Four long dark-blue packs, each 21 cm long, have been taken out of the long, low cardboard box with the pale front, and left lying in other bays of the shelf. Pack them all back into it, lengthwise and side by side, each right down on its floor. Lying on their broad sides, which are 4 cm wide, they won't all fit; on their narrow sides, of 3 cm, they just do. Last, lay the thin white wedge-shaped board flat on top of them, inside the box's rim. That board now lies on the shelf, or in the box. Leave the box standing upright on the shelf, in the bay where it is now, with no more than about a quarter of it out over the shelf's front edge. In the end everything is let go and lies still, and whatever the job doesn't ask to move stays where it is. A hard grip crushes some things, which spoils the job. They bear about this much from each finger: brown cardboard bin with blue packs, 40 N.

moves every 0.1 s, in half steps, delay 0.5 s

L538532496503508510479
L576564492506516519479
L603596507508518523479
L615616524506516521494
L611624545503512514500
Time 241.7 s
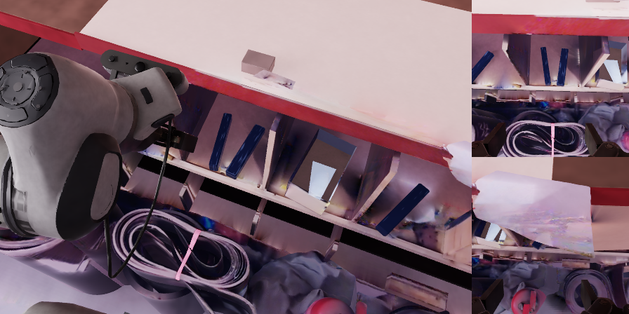C559 R612642295514588546595501468087e548595158 L470641344517588544594499466088e435595197

L604628558499510508500
L603632562496510500500
L603636560493510495500
L607640543493512489500
L612642529493516487500
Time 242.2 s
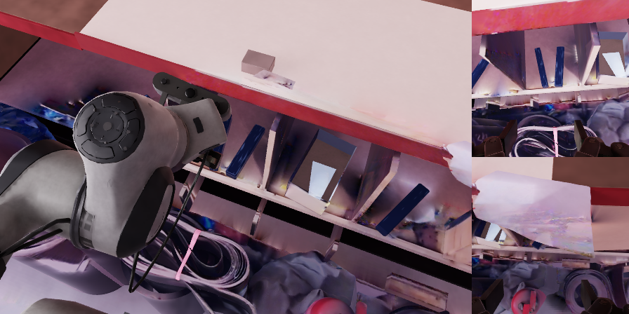C559 R612642295514588546595501468087e548595158 L487658347511587548589513457066e438587207

L617638506492518485500
L620634492492520483500
L623628481490518485500
L623622481489518487500
L624616495489512491500
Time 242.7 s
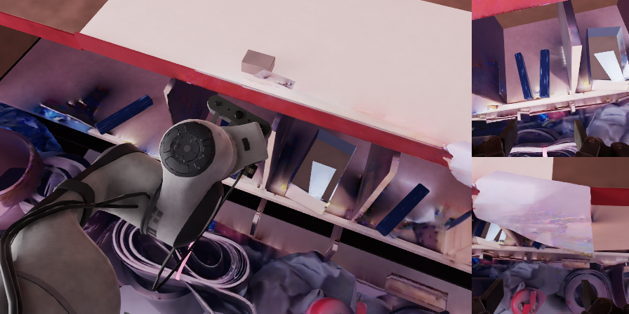C559 R612642295514588546595501468087e548595158 L503680355517587546586510450066e447572231

L630614509487506495500
L634612532488498499500
L638612550488490501500
L632608575490478503500
L628608587492470505500
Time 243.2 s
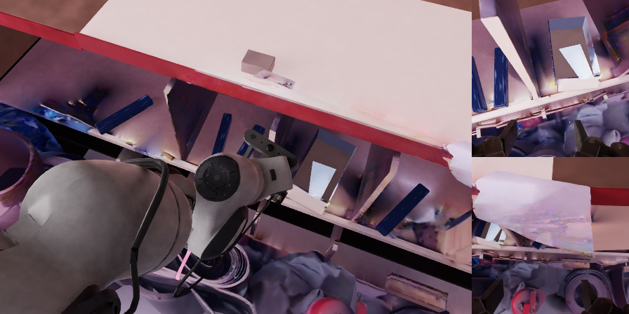C559 R612642295514588546595501468087e548595158 L523704349530587539580500439066e461568264

L616604591499466506500
L608596589503466506500
L588582575510470503500
L571570561514474503500
L545546542510482501500
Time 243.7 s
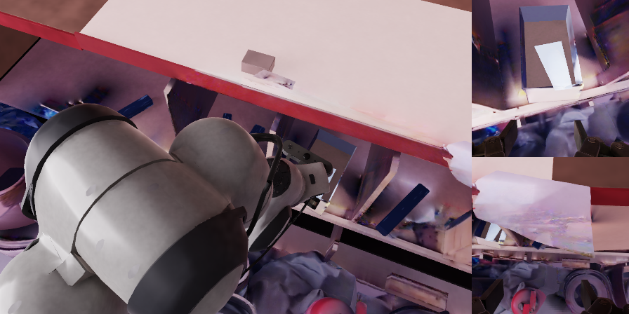C559 R612642295514588546595501468087e548595158 L545723356527590533583496445066e485579282

L525522528508488499500
L512502519504492498500
L502490516502494498500
L499484512502494498500
L501486508
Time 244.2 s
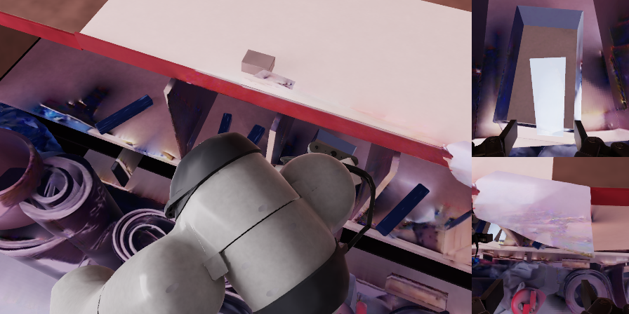C559 R612642295514588546595501468087e548595158 L561740367517590541591501459066e509595284

L502490502
L504494496
L501496494
L500498496
L498498498
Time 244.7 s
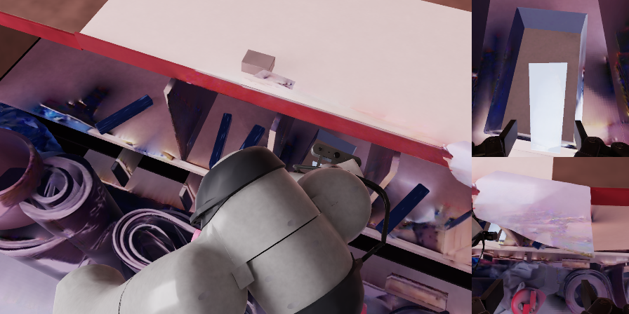C559 R612642295514588546595501468087e548595158 L562740370517589543592501462066e513599282

L496500498
L496500498
hold
hold
hold
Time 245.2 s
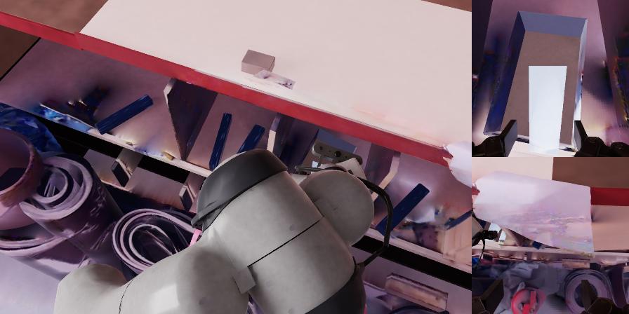C559 R612642295514588546595501468087e548595158 L562740369517589543593500462066e513599282

L503516510492502503500
L506534521484502506500
L509546531479502508500
L514552541479504508500
L514552541483506508500
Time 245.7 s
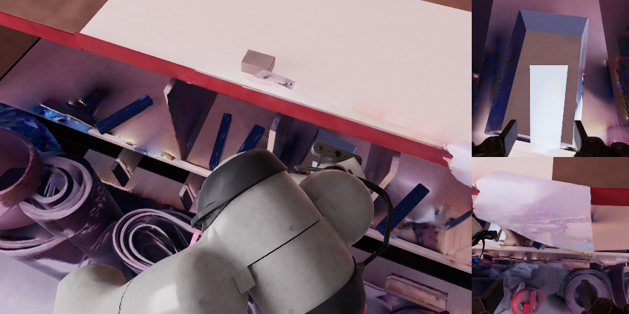C559 R612642295514588546595501468087e548595158 L562740369517589543593501463066e513599283

L514556537487508507500
L513558529487510507500
L513558525487510509500
L510546523493510507500
L508534523499510506500
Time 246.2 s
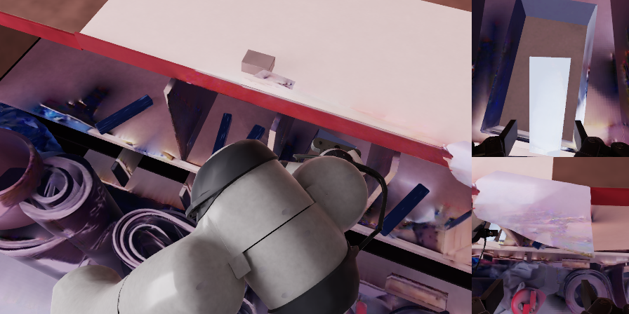C559 R612642295514588546595501468087e548595158 L562744371513594531594499466066e512600287

L506528519500510504500
L503524514502510504500
L501522514502510504495
L501520514502510504495
L501520514502508502490
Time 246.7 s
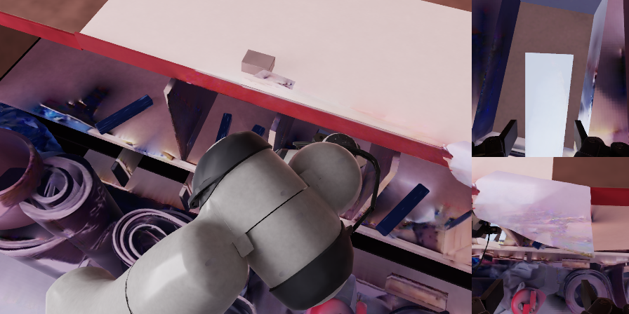C559 R612642295514588546595501468087e548595158 L563749373510597523594499466066e512604292

L501516512502504500494
L503508510502502500490
L503502506502500500494
L504496502502500500460
L504496498502500500460
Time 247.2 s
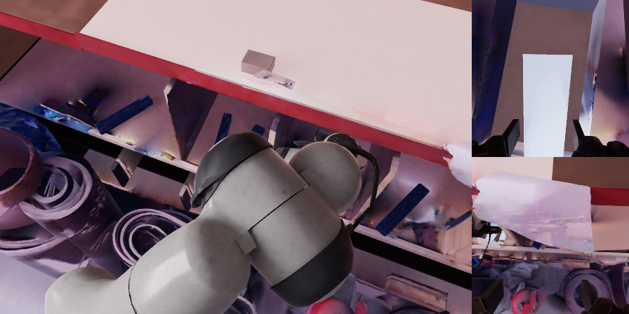C559 R612642295514588546595501468087e548595158 L564751374509597523593500463061e512606293

L502496498500500500460
L500496496500500500460
L500496496
L498496496
L498496496
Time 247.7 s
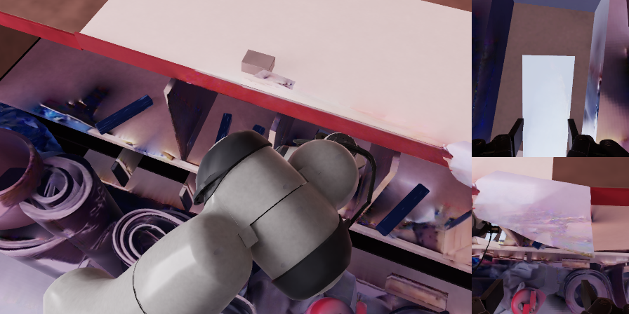C559 R612642295514588546595501468087e548595158 L564753375509597523592500462052e513607295

L498496496
L498496496
L498496498
L498496498
L496496498
L496496498
L496496498
L496496498
L496498498
L496498496
L495482492510500495490
L495464488519500492490
L490448477529498489490
L484440465535498486490
L465438435529496485490
L445440411521494486490
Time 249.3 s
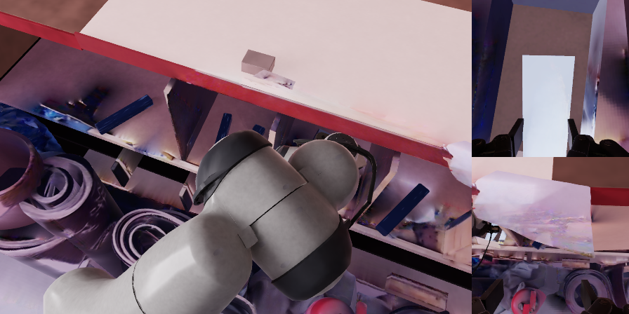C559 R612642295514588546595501468087e548595158 L564752376510596524592500461052e513606293

L412450390505490491490
L389454379492486497490
L371456379484484500490
L363456382480484500490
L354460392478482500490
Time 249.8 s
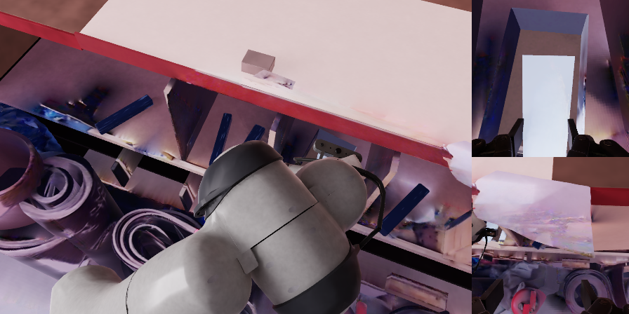C559 R612642295514588546595501468087e548595158 L562743369519588543591501459052e512600285

L349466403476480500490
R485540471489504509468 L341474424476478502490
R472582445476508521468 L337480442474476503490
R454618424462502520469 L334488471474476503490
R447632417455496515484 L336492491476478502490
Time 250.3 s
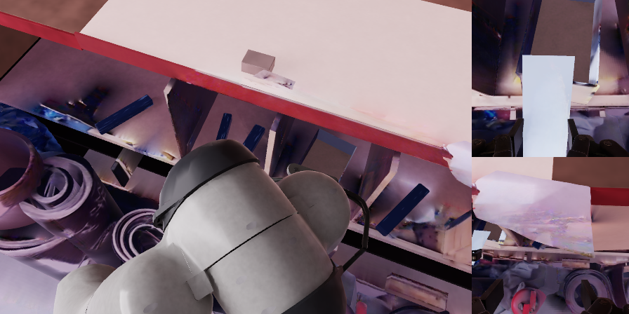C559 R612642295514588546595501468087e548595158 L540737348515592538593500464052e502587279

R440638426448492507500 L337496519480480502490
R437642436442488502500 L339500539482480504490
R443650458440494504500 L347504558486482503490
R452656479442500506500 L352506570488482503490
R466662505453508511500 L358510583492484501490
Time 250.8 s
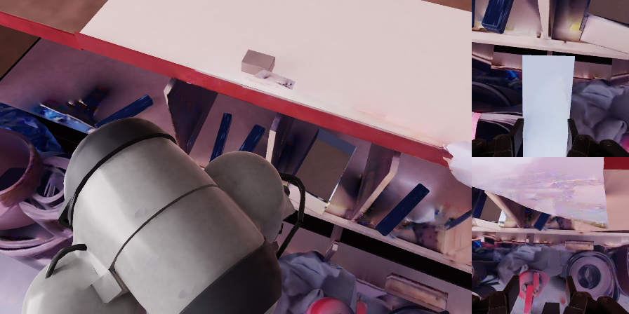C559 R607656286506595531595504468056e548594159 L508737336506597525598499478052e484577280

R481666530465514512500 L361512597494484501490
R495666553479518510500 L365514615498486498490
R503666564491520509500 L364520625500486498490
R510654575502518504500 L369528634504488496490
R515644583510518501500 L374534638506490495490
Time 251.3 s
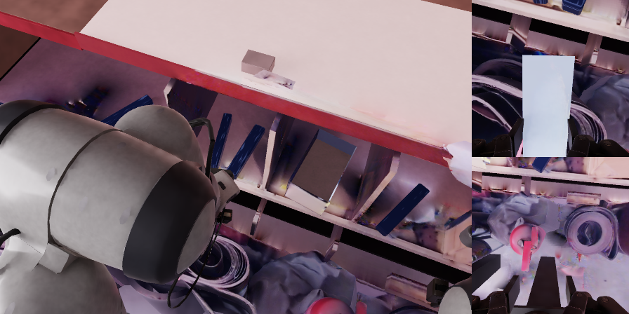C559 R597683277503600500596497472056e552585171 L477738343500599516600501492052e468575288

R519630590516518498500 L383538649509494493490
R526620598520520498500 L392540658511496491490
R531614609524522496500 L409540672517502490490
R536612619527524493500 L422538683521504490490
R540610631529528491500 L450540694527510489490
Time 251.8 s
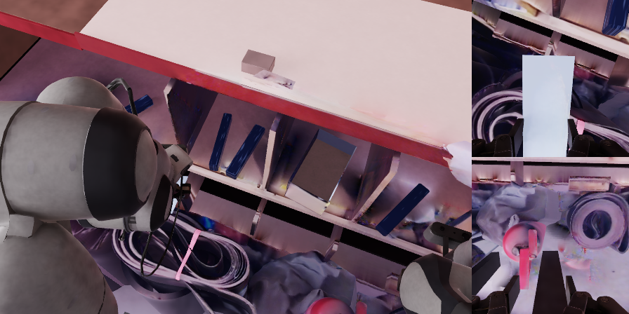C559 R598712287500600497593498464056e567569206 L450738361500598518600500502052e452578297

R541608641531532491500 L471542702531514489490
R540598649529536493500 L499544707533518491490
R540588655527542493500 L515548708536522494490
R537566639522542496500 L533550706534522496490
R531548623518540498500 L543552701532524499490
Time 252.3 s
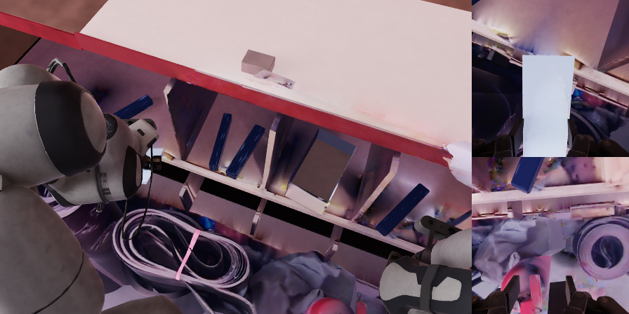C559 R604731306506599514588502453056e580572241 L432741386503596528600496501052e436587308

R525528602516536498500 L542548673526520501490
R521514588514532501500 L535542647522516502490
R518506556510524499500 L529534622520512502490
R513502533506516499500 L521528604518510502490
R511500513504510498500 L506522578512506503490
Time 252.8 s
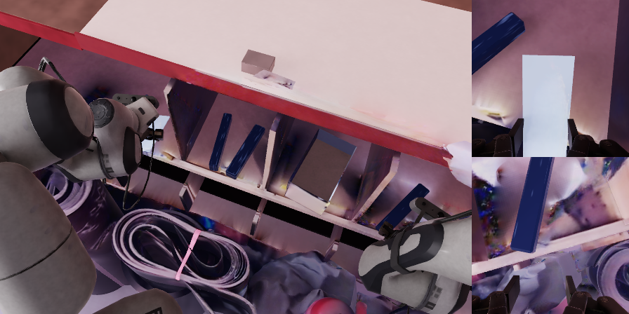C559 R610746331513595528576508435056e585587268 L436746418510589544599496485052e428603319

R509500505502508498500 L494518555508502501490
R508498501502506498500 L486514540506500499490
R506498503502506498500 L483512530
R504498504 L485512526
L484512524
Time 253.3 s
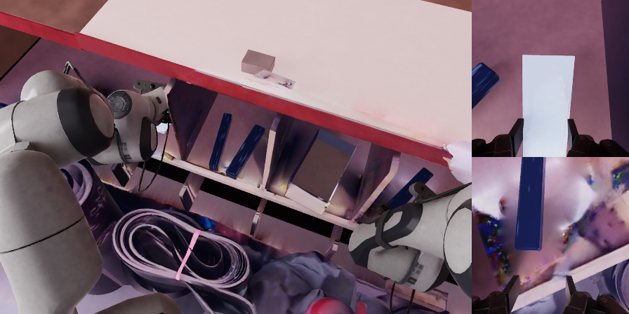C559 R611748342516594531568512428056e584593275 L444750436514585552597499475052e429616328

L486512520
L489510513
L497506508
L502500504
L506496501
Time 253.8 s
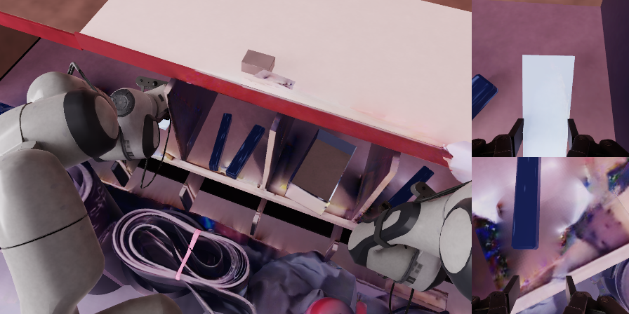C559 R612748342518593531566512426056e583593275 L444751439513584553597500475052e429619329

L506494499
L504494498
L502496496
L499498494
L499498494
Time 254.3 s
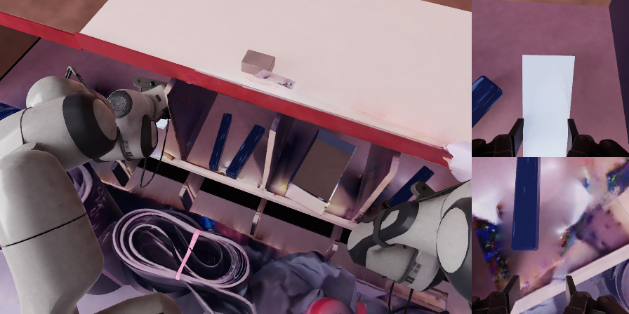C559 R612748342518593531566512426056e583594275 L442753441514583554597500476052e428622330

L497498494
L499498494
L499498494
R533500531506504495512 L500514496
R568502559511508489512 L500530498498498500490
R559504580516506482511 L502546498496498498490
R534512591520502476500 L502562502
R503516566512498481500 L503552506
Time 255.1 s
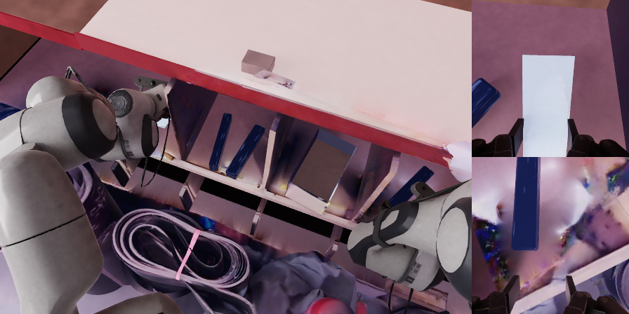C559 R612748342518593531566512426056e582594276 L443752441514583554597500475052e427623330

R486518540507496487500 L499538512
R497530526501498494500 L498524516
R517538524 L498514516
R531548527 L500510516502500500518
R533556529 L499510514500500500518
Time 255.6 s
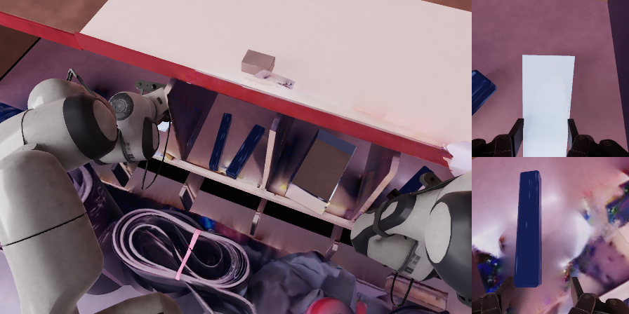C559 R621747354528588539564513425067e581599280 L443757439515584552597498476052e427624330

R527554527 L501510512500500500518
R521548524 L503510508500500500514
R510532519 L501474494490500501500
R503518514 L498438480482500504500
R499506508 L487422437478502498500
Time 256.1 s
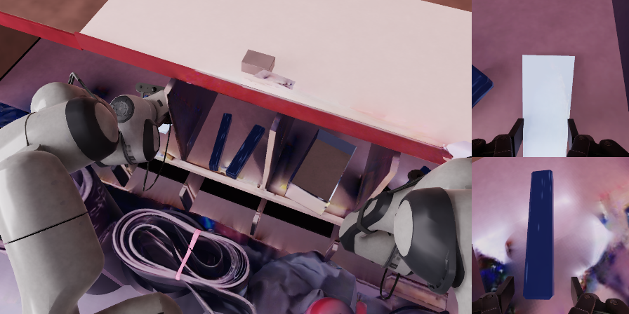C559 R621753358530587540565512425067e578607286 L443759440515584553597498476055e427627331

R499500506 L475412394477500492500
R498500504502498502460 L469426340478500480500
R498500502500498502460 L465444301479502474500
R496502500500498502460 L477456279479506470500
R496502500500498502460 L493462276479508468500
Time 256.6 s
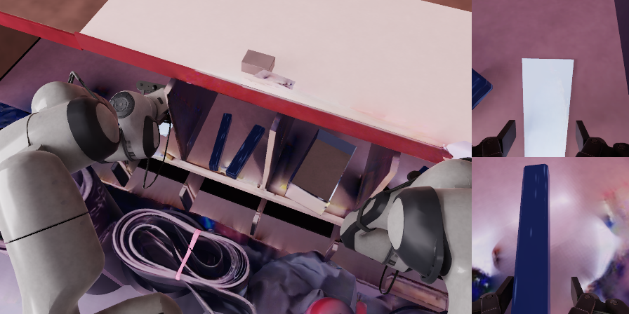C559 R624759361531587539565511425067e579613289 L442757441515586549597498475070e424624329

R498502498500498502460 L528458286477508470480
R498502498500500500460 L557454297477508472480
R498502498500500500460e492500501 L593454315478508478480
R496502496 L617454327476506482500
R495470488 L632458340477504488500
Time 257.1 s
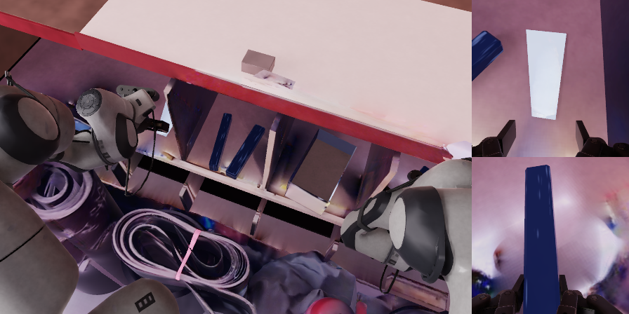C559 R624759361530586540565512425041e580614289 L437748413531588537594477475069e407611312

R496440476 L639460349477500492500
R492406441495508494490 L638462357476494497500
R488376405495516492490 L635462365478490498500
R474360370492524497490 L631464370478488502500
R456360348488528503490 L630468374480488504500
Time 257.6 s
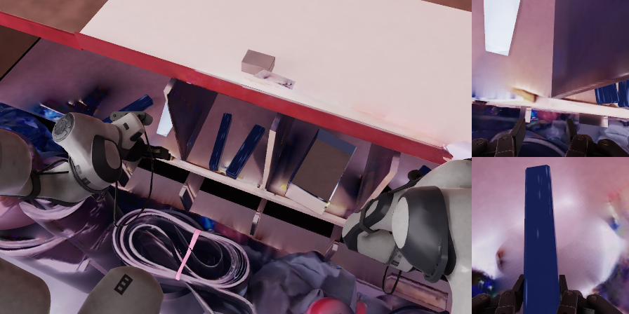C559 R623759362529586541565513425041e579612288 L452742389546585527588461473049e397605297

R433374336484526516490 L628472378481488506500
R416388332481522526490 L624476381481488508500
R393408340480516542490 L621478383481490508500
R376424348481510552490 L617478385481490508500
R370442375488502560490 L613478388481490508500
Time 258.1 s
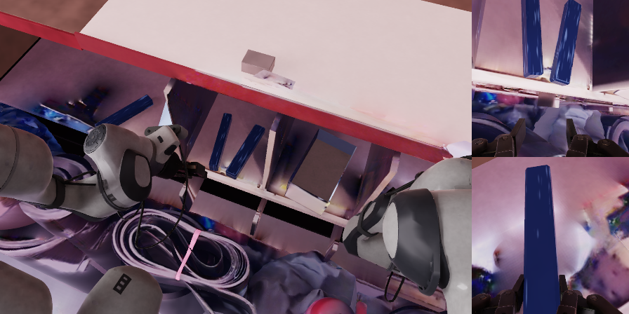C559 R623745350536586536560509420041e572600281 L481735370554583518584451477049e404598297

R373452397492498559490 L611480388481490506500
R380460424500492558490e562440377 L594484396481490506500
R388462445506488554490 L578488403483490506500
R390464465511486551490 L554494420485490508500
R383470476515484551490 L535498432487490507500
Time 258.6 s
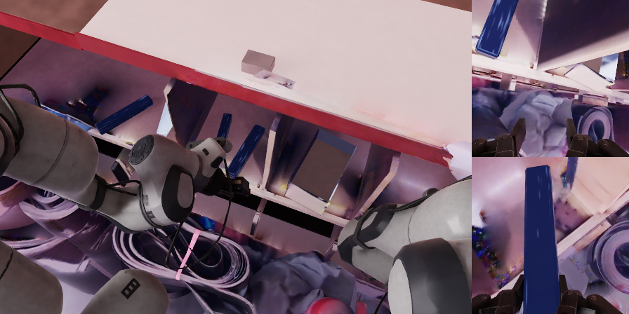C559 R606733325521596521548508413041e565580260 L511728353557582510582445483049e416593303

R370474485521482550490 L507504451491490509500
R361474494529482549490 L488508465495490511500
R358472509537482546490 L475512476497490510500
R357470519543482544490 L470514479497490510500
R356470529548484537490 L470514479497492510500
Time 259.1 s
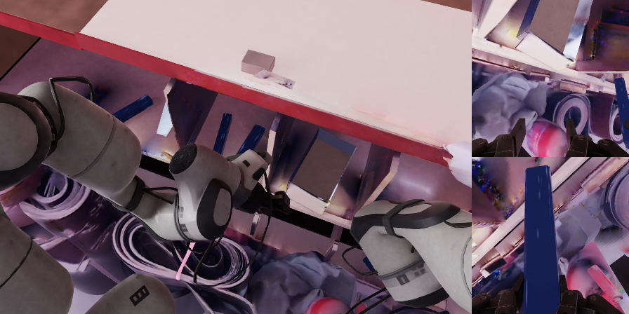C559 R585731312486597519546523414041e572572245 L532723339560580501580440489049e425591307

R355474537550488533490 L469514477497492510500
R362484543549490527490 L472512481499494510500
R366494544547492523490 L479508488501496510500
R388502542540494516490 L485502495501498508500
R408504542533498511490 L494498501
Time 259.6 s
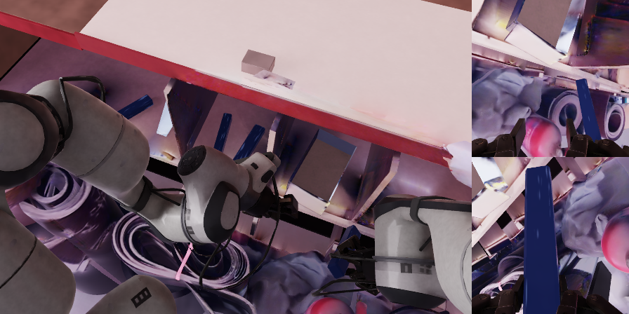C559 R559730311456584532543551426041e572572245 L534723337560580501580440491049e427590308

R442502538525500505490
R468496538518502502490
R485492534514502501490 L504502500
R491488533514502499490 L506502497
R493486529514502499490 L506502497
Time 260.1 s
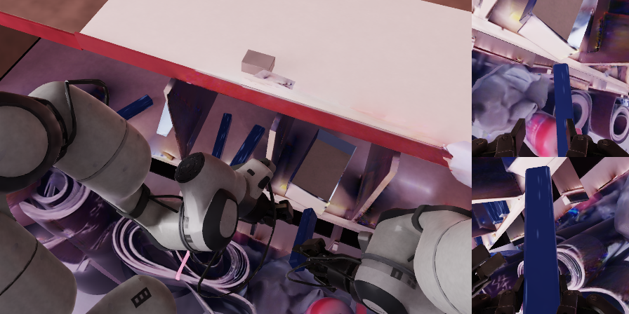C559 R537729315442567547537573442041e570574249 L531724335556583502583444494049e429588306

R493486527514502499490 L506502499
R494488523510502499490 L506502499
R495494515506502499490 L506500501
R497496508 L506500503
L506500503
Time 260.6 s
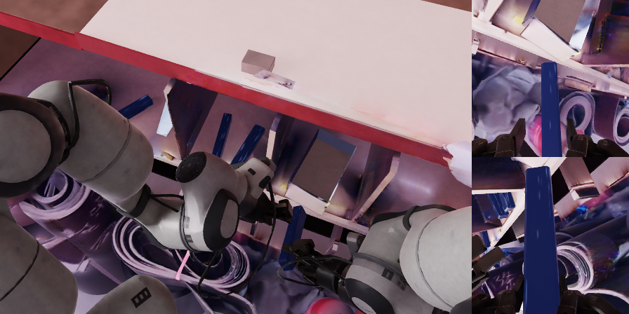C559 R533730317441564549536575445041e569576253 L530724335555583502583445493049e431586305

L506500503
L506498503
L506498501
L506498501
L502500500
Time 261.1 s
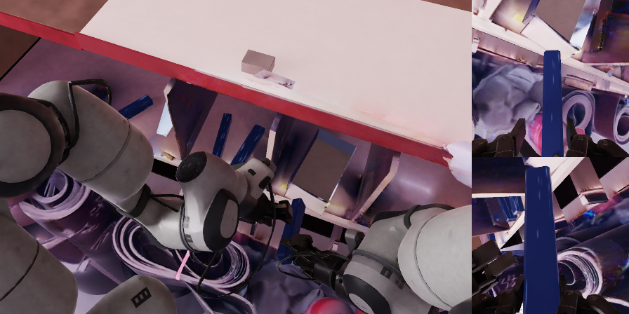C559 R532728320442562552536578448041e569576253 L530724335555583502583445493049e430586305

hold
hold
hold
hold
hold
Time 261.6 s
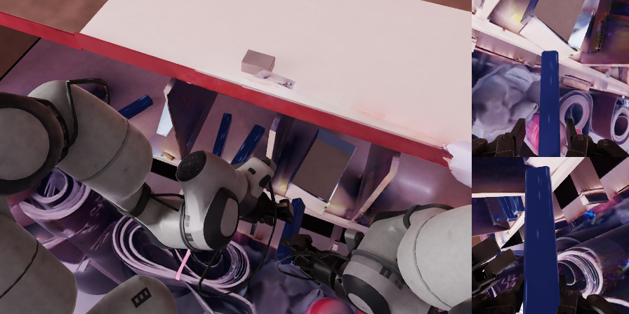C559 R532728320442562552536578448041e569576253 L531724335556583501583444495049e430587306

hold
hold
L512516497504498500500
L526530495506494499500
L540542494510492499500
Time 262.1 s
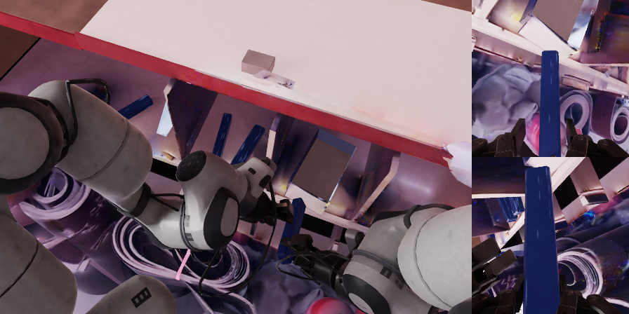C559 R533728320442562553536578448041e569576253 L531724335556583501582444494049e430587306

L549546491508492497500
L546542493506494495500
L538536502502494496500
L521522508502494496500
L509510511
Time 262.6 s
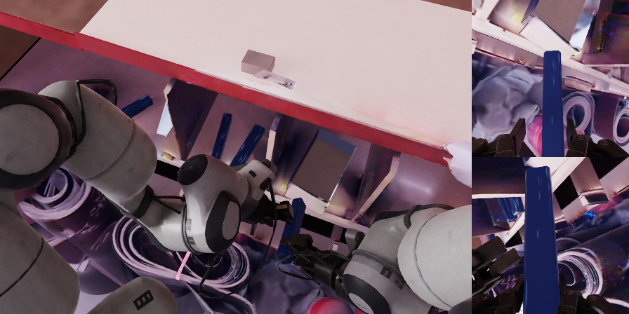C559 R533728320442562553536578448041e569576253 L532727335556583504583445493049e433590310

L501502512
L499498508
L499496506502496500460
L498496504502498500460
L500496500500498500460
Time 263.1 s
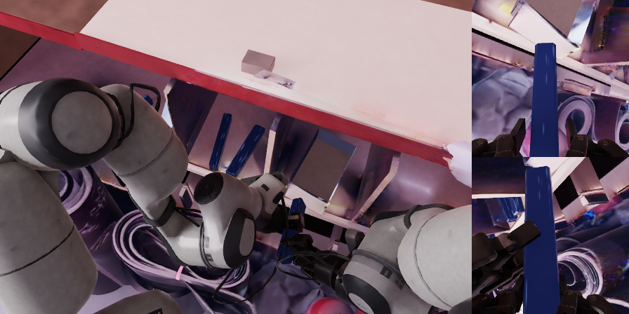C559 R533728320442562553536578448041e569576253 L539734333557582506582444493049e441596318

L502496498500500500466
R502504496 L502498498500500500470
R503506494 L502498498500500500470
R503506494500500500519 L502498498500500500470
R504506496500500500519 L502498498
